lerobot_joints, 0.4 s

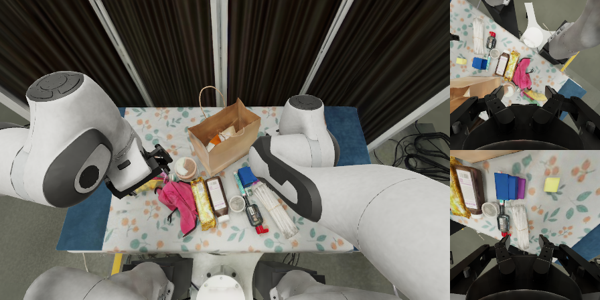R joints 4 -12 7 -153 4 125 -66, 329 -179 162, -28 -2 -96, 47 -87 -11, 61. L joints -15 -48 5 -154 -3 101 85, 269 182 335, -11 -8 -99, -62 78 1, 85. Camera 121 -23 901, 39 4 -92, 5 -100 -2
{"right_j1.pos": 4.5, "right_j2.pos": -11.7, "right_j3.pos": 6.9, "right_j4.pos": -152.9, "right_j5.pos": 3.7, "right_j6.pos": 125.1, "right_j7.pos": -65.9, "right_grip.pos": 72, "left_j1.pos": -14.8, "left_j2.pos": -47.7, "left_j3.pos": 4.5, "left_j4.pos": -154.2, "left_j5.pos": -2.7, "left_j6.pos": 101.1, "left_j7.pos": 85.4, "left_grip.pos": 100}

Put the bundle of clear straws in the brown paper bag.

{"right_j1.pos": 5.3, "right_j2.pos": -11.3, "right_j3.pos": 10.2, "right_j4.pos": -159.1, "right_j5.pos": -2.3, "right_j6.pos": 129.4, "right_j7.pos": -60.3, "right_grip.pos": 72, "left_j1.pos": -14.8, "left_j2.pos": -47.7, "left_j3.pos": 4.5, "left_j4.pos": -154.2, "left_j5.pos": -2.7, "left_j6.pos": 101.1, "left_j7.pos": 85.4, "left_grip.pos": 100}
